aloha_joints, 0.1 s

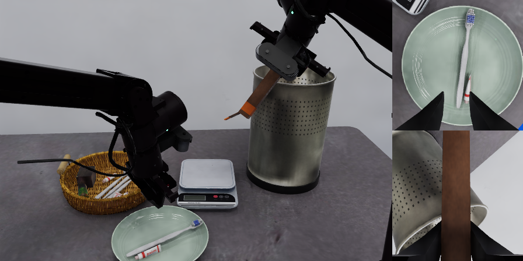R joints 21 95 113 -66 12 -124, 409 -197 342, 67 4 -74, 47 75 46, 24. L joints -47 94 75 -58 -6 12, 249 65 127, 21 -11 -97, -84 -53 -12, 25. Camera -327 3 545, 91 -3 -42, -3 -100 0
[-0.822, 1.636, 1.315, -1.005, -0.106, 0.207, 0.28, 0.364, 1.653, 1.980, -1.155, 0.213, -2.167, 0.27]

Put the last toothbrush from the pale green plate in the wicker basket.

[-0.784, 1.660, 1.351, -1.007, -0.033, 0.274, 0.30, 0.345, 1.656, 2.026, -1.132, 0.202, -2.220, 0.21]
